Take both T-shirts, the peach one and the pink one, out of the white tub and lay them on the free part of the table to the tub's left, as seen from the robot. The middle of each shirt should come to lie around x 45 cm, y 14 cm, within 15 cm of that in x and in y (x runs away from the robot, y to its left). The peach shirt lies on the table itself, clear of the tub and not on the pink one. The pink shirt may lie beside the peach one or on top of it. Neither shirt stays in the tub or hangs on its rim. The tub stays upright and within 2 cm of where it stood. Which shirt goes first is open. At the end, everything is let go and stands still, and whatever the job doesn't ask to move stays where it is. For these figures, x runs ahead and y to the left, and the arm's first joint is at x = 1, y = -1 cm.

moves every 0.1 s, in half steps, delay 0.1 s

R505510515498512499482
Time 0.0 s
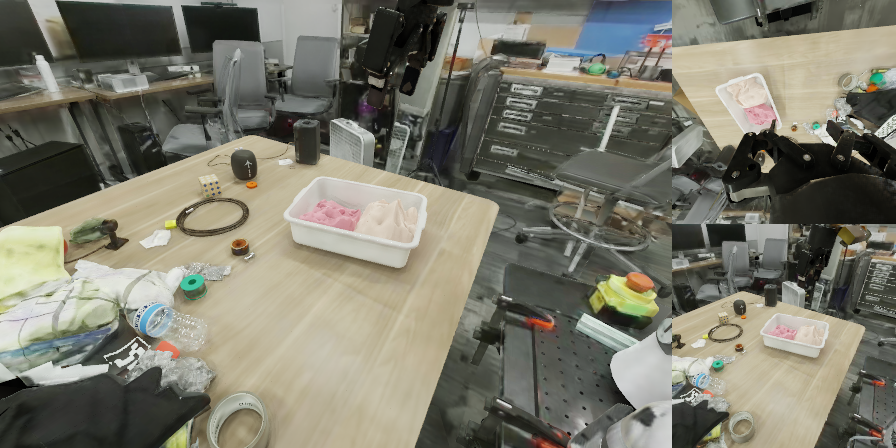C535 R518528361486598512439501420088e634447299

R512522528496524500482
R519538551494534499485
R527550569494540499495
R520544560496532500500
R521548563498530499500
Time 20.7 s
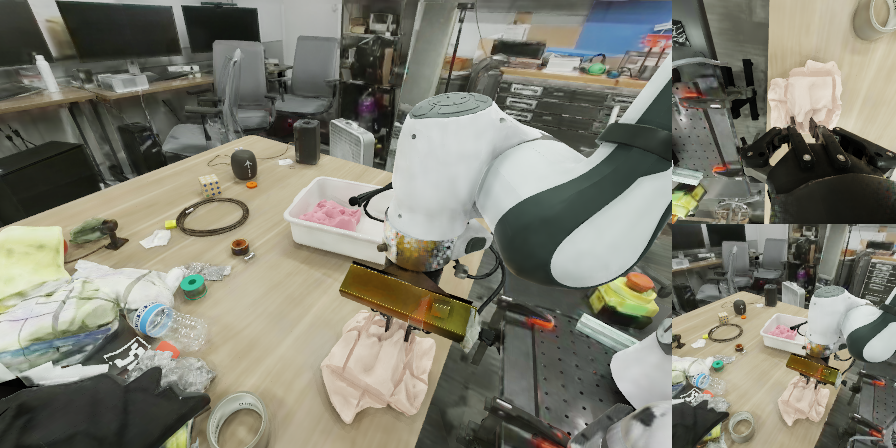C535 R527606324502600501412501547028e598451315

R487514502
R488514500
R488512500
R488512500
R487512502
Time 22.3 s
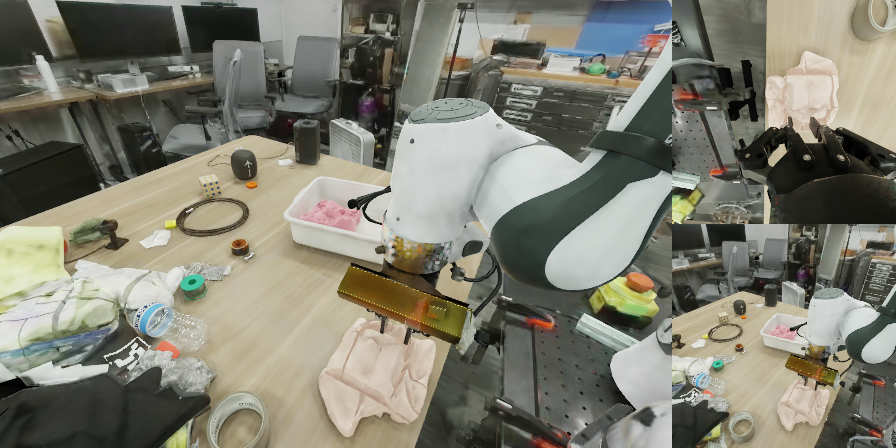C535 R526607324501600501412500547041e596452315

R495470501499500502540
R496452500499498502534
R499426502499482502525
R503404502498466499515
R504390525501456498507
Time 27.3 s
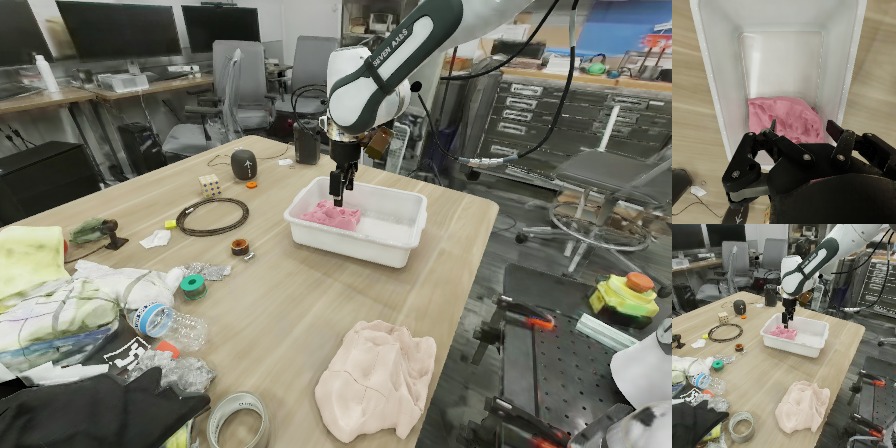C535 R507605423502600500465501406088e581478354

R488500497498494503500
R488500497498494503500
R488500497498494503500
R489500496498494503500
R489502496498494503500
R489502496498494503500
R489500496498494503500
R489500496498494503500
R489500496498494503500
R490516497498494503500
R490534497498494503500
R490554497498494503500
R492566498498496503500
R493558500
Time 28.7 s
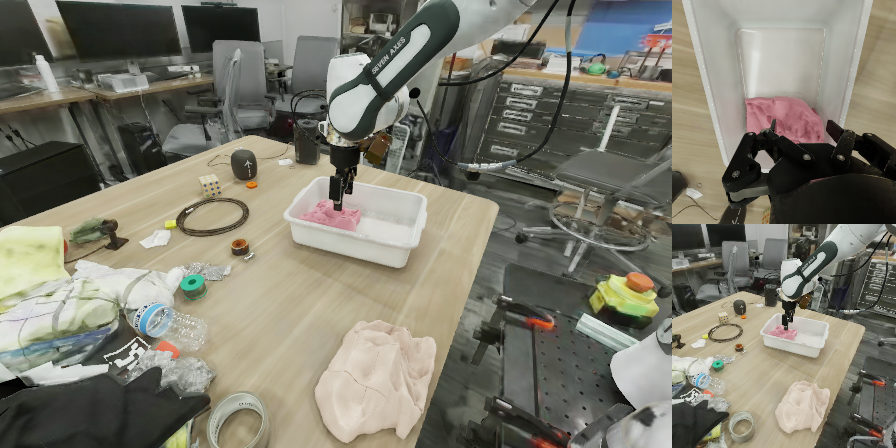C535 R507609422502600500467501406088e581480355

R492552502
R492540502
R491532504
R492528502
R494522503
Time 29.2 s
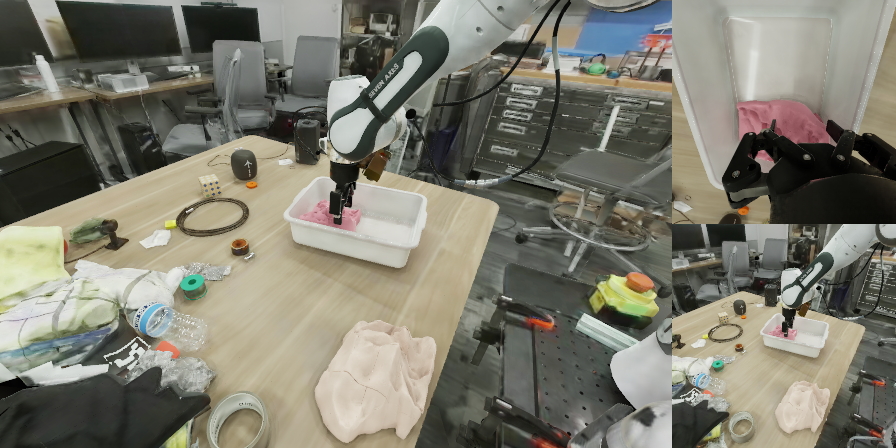C535 R507618421501600499467500406088e579484358

R494520503
R495520504
R495520504
R495520504
R495514504
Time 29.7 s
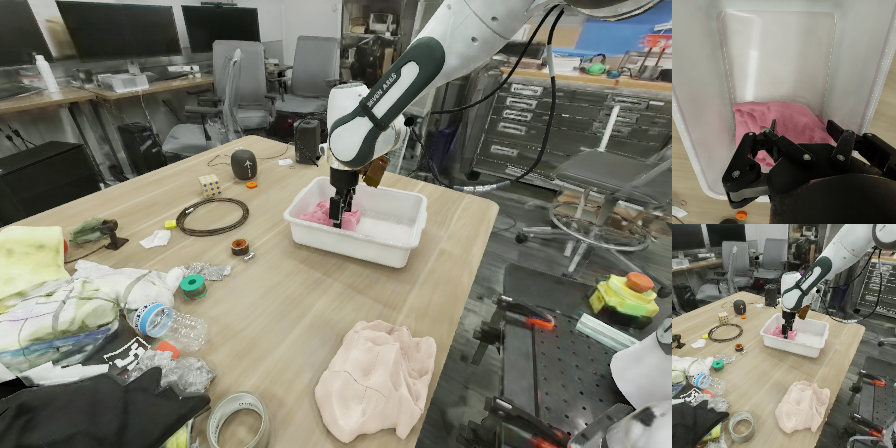C535 R507622421501600499467499406088e578486359

R495508504
R495506504
R495504504
R496504502
R496504502
R496504502
R497504501
R499504502
R499504502
R499504502
R497504501
R497504501
R497504501
R499504502
R499504502
hold
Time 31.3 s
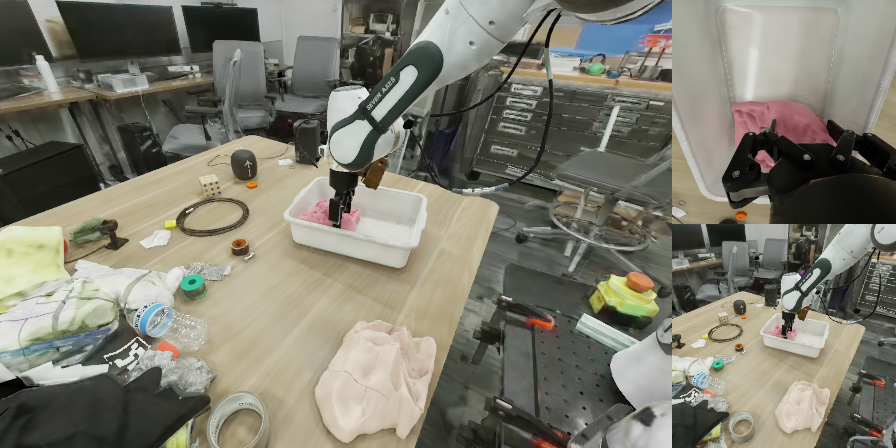C535 R507623422501600499467500406088e577487359

hold
hold
hold
hold
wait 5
R499500497500498500460
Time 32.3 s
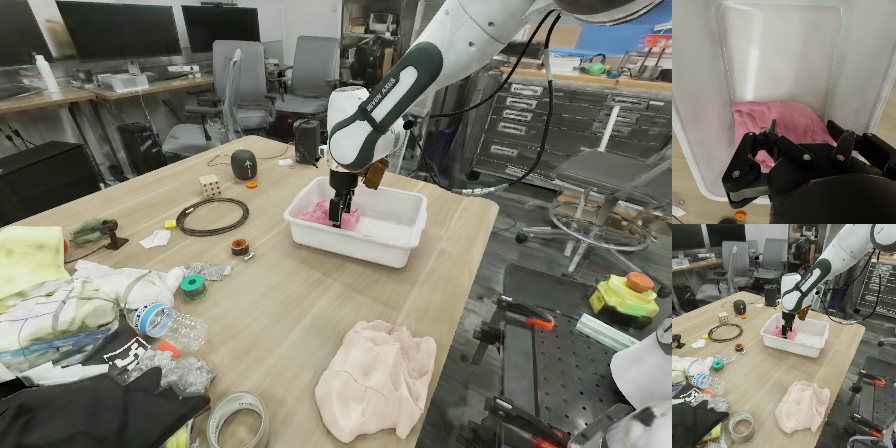C535 R507623422500600500468500405088e577488359

R499500497500498500460
R499502497500500500460
R503504495500500500460
R504504493498500499460
R505506491498500499460
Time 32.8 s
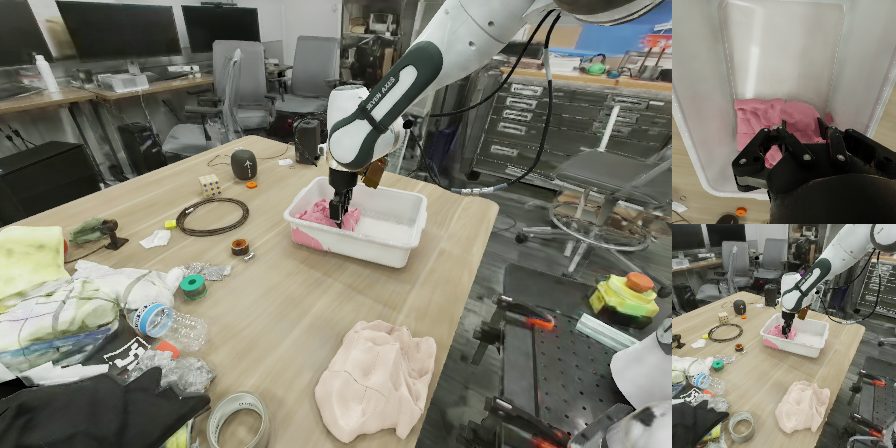C535 R506622423499600501469500405052e577488359

R504506489498500499460
R504506489498502499460
R504506489498502499460
R504506489498502499460
R504506489
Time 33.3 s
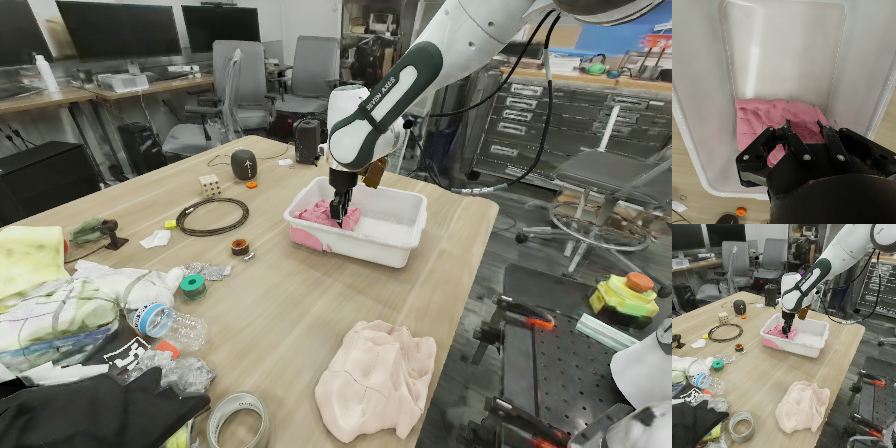C535 R506623423499600501469500405044e578488360

R504504489
R504504489
R504504489
R507488492
R511472497
R517442503
R524414507
R529376510
R530346508
R528324500
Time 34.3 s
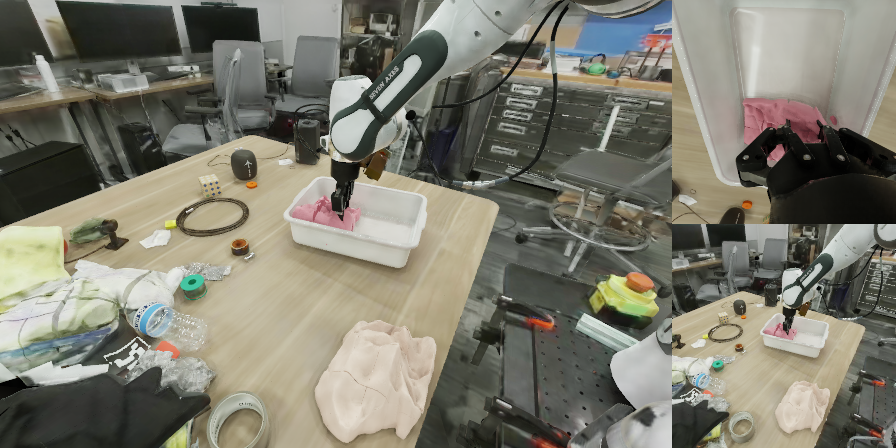C535 R507616426499600501468501405043e580485359

R523360488
R521358480
R519358476
R518342478
R517336480
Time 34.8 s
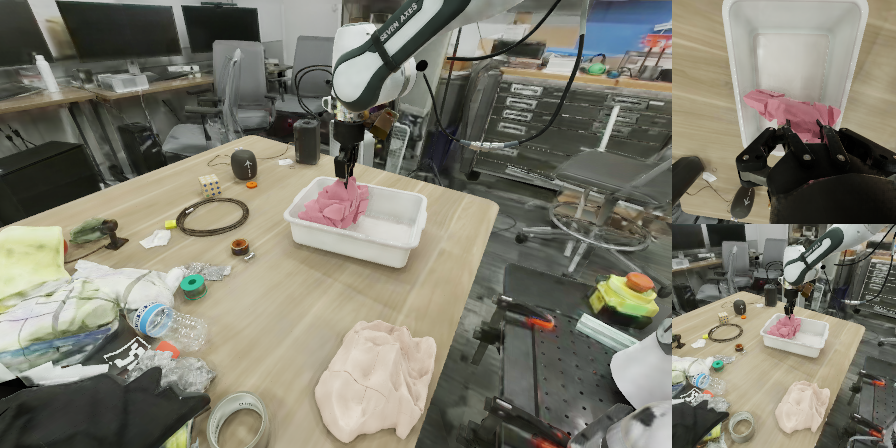C535 R509593428500600502468502405043e586474353

R514334480
R512352484
R509372484
R506398485
R506418485
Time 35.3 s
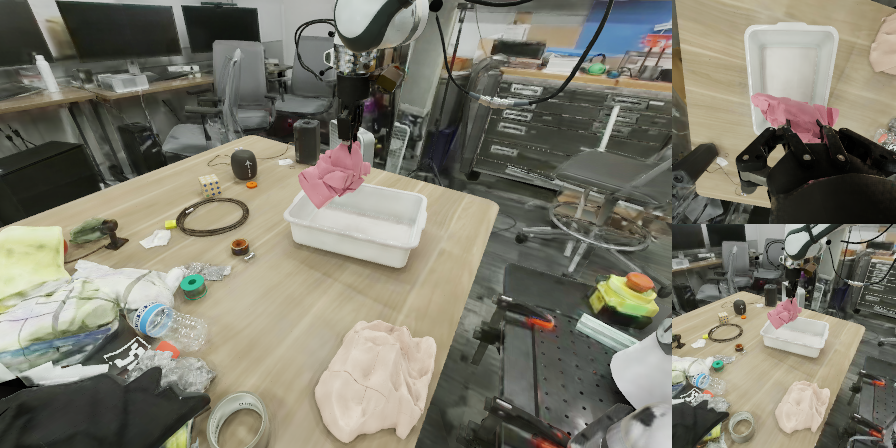C535 R510570428500600502468502405043e591466347

R505442487
R505456487
R505466487
R504468486495498501462
R504468486495498501471
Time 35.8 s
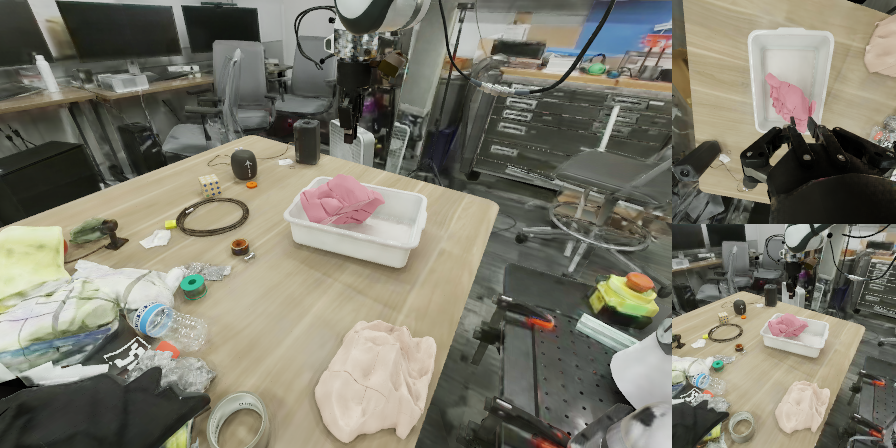C535 R510565428500600502468502405025e592464346

R504468486495498501479
R500500500500500500488
hold
hold
hold
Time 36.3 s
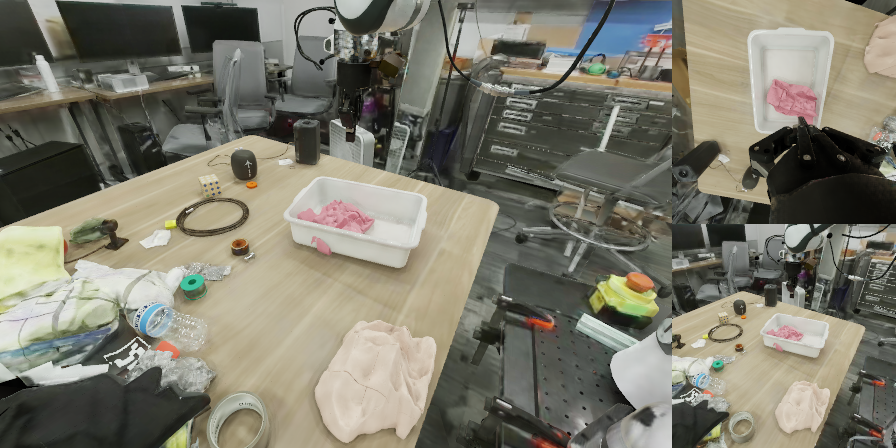C535 R510565427500600502468502405000e591465346

R499494502
R499494502
R499494502
R501502498502486501540
R503512495500470500540
R507526488500458500540
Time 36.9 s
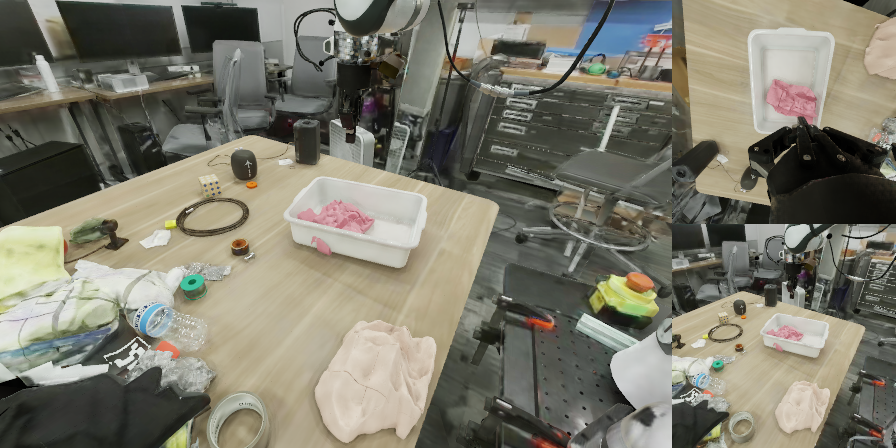C535 R510566427501600501471502404007e591465346

R509538484502452501538
R511550481502448501529
R516556477502446501520
R520564474502446501511
R521568473502444501500
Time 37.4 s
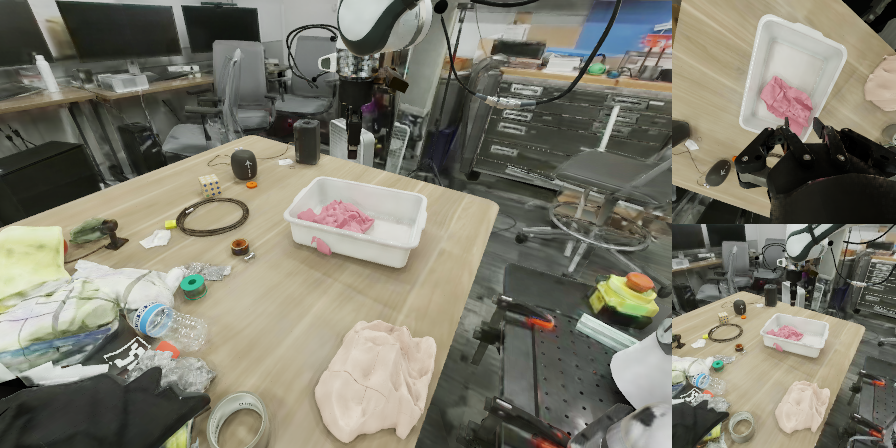C535 R511574424500600500501500400049e592465347

R523576472504444500500
R522582471504442500500
R521584473504442500500
R517584475502442501500
R515580483502444501500
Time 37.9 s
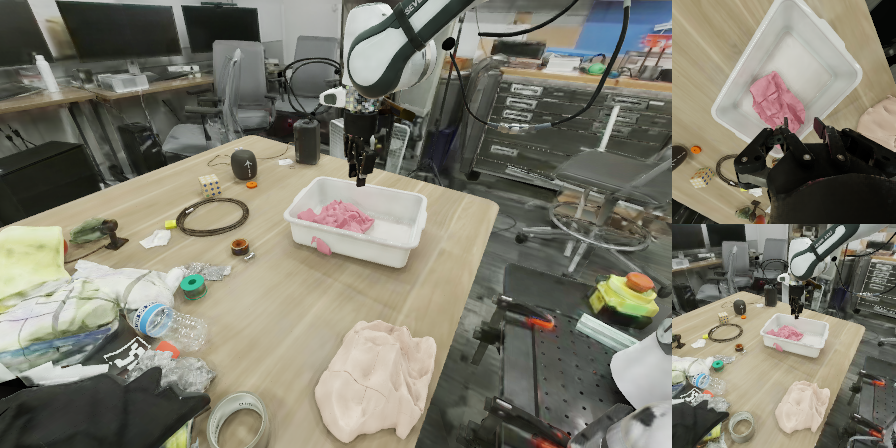C535 R515589418500600500536500407050e592466349

R511570490503446502500
R506548497503460502500
R504538498503462502500
R501530498503464502500
R500528500503466502500
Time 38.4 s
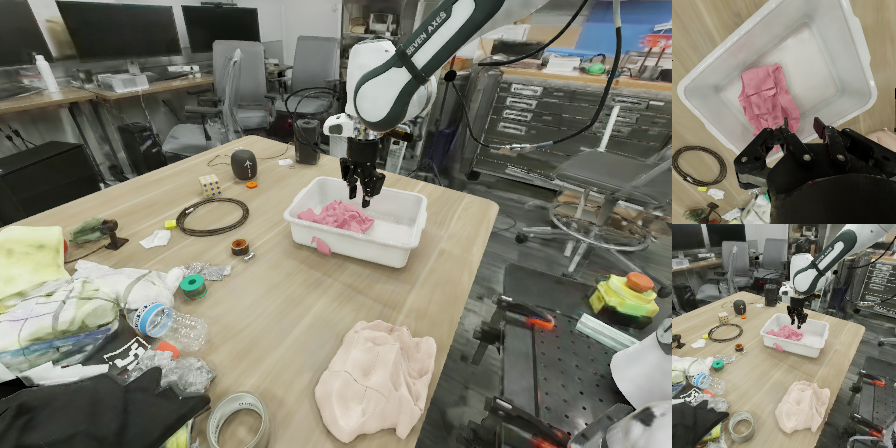C535 R517602415501600499561499421050e591470353

R500526500503466502500
R501524503502468501500
R501522503502470501500
R500518504501474503500
R499516506502474504500
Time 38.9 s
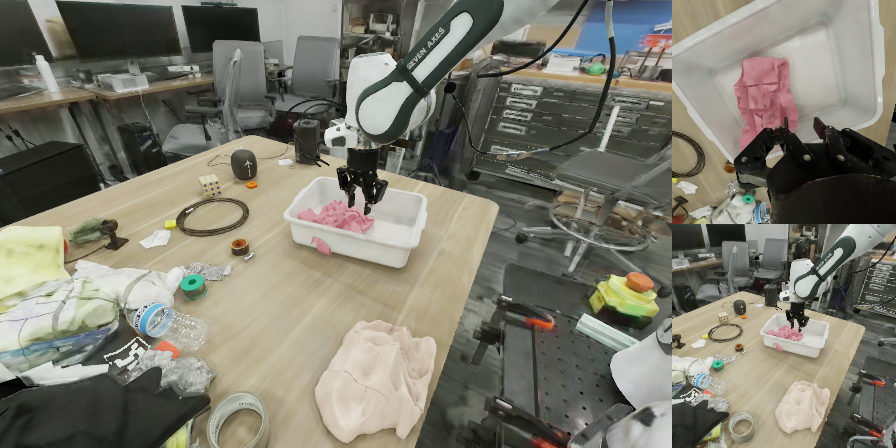C535 R517607414501600499576499435050e591472355

R498516508502476504500
R498512508503480502500
R497508505503488502500
R495502504503492502500
R495498504
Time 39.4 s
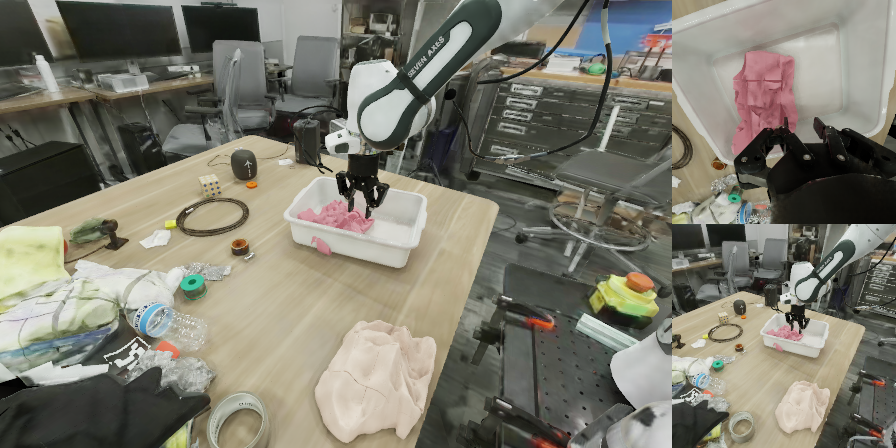C535 R517610415500600499582499443050e591473357

R497498505
R498498508
R498498508
R498498508
R498498508
R498498508
R500498504
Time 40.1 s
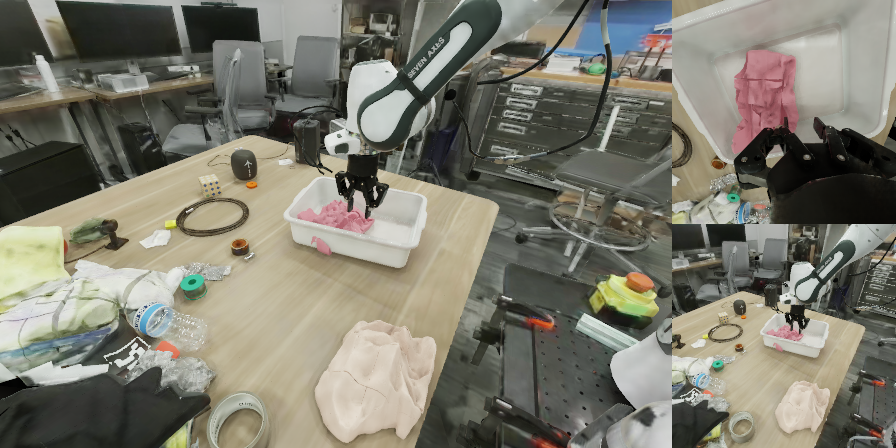C535 R517609415500600500583500445050e591473357

hold
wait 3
R499512495
R498522492
R496532491
R496536491
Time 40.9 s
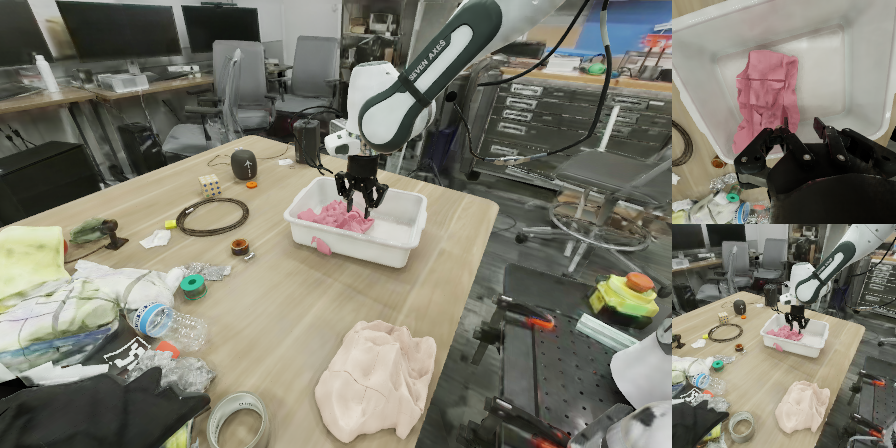C535 R517611415499600500584501446050e591474357

R497526494
R498524496
R497520498
R497520501
R499516502
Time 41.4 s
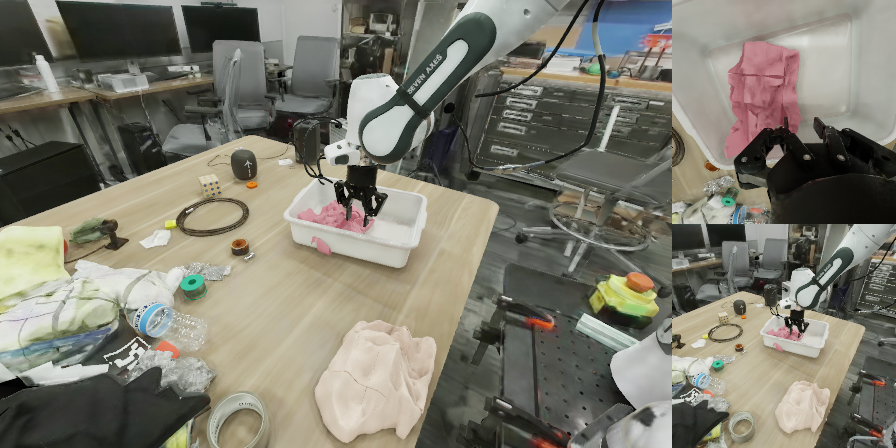C535 R516616413499600499585501447050e590476359

R498516503501506498500
R500516504502506497500
R499518506502506497500
R498516508504506498500
R497512510504506498500
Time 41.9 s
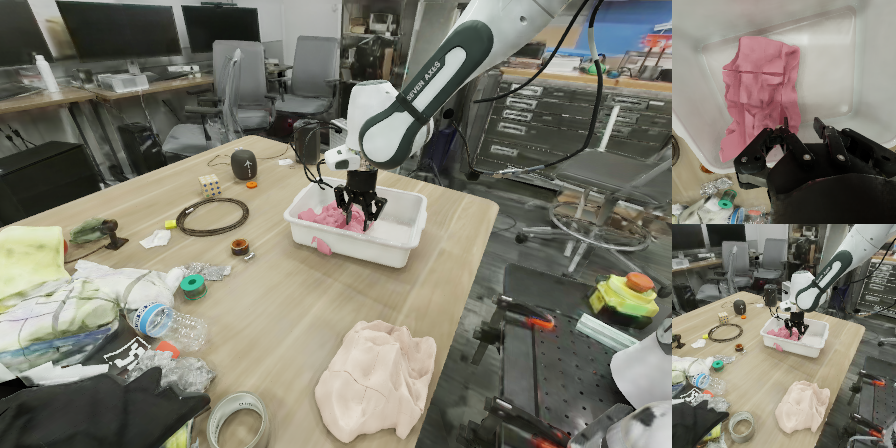C535 R516618413499600499585501447050e589478360

R498508511504506498500
R498504511504506498500
R498502511502506497500
R499502509502506497500
R499502509502506497500
R499502509502504497500
R499502509502504497500
R499502509502504497500
R499502509502504497500
R499502509502506497500
R498502508502504497500
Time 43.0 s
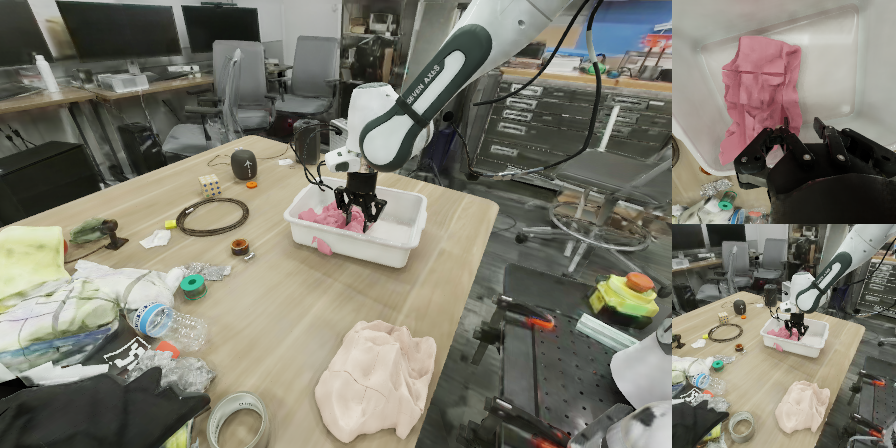C535 R516619413498600499584501446050e589478360

R498502503
hold
hold
hold
hold
hold
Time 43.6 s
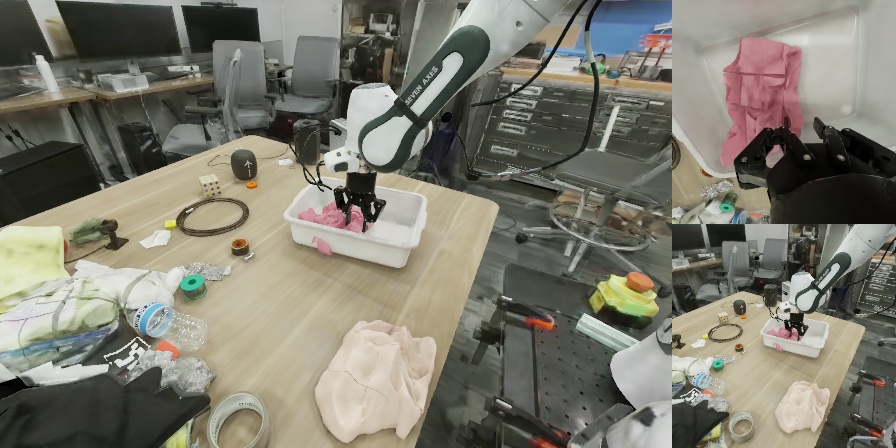C535 R516620414499600500584501446050e588479360

hold
R503504499
R504510500
R505514499
R505518499
